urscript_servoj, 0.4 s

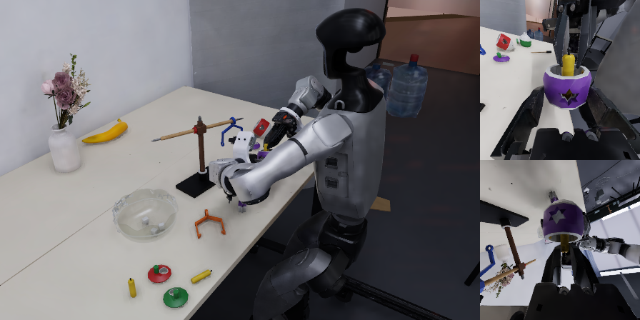R joints -38 -38 14 -38 -71 -73 26, 195 27 166, 18 84 -51, -86 39 34, 12. L joints -47 70 -68 -8 -66 -5 -59, 186 38 125, -23 -94 -26, -95 15 28, 60. Camera -264 889 718, 46 -72 -52, -84 -54 0
servoj([-0.6643, -0.6587, 0.2405, -0.6619, -1.2373, -1.2677, 0.4613]) # right
rq_move(218) # right
servoj([-0.8145, 1.2292, -1.1854, -0.1405, -1.1507, -0.0799, -1.0233]) # left
rq_move(76) # left

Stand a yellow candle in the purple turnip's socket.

servoj([-0.6500, -0.6725, 0.2675, -0.6786, -1.2817, -1.2431, 0.4244]) # right
rq_move(255) # right
rq_move(120) # left
